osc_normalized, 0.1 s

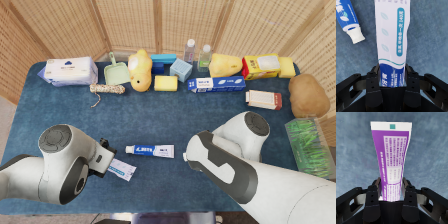R 384 -120 80, -6 24 -97, -94 -33 -2, 34. L 321 259 90, 0 -1 -100, -95 32 0, 39. Camera 235 9 837, 38 2 -93, 9 -100 1

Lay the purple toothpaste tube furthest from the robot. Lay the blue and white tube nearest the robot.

[0.000, 0.000, 0.000, 0.000, 0.000, 0.000, 1.00, 0.000, 0.000, 0.000, 0.000, 0.000, 0.000, 1.00]
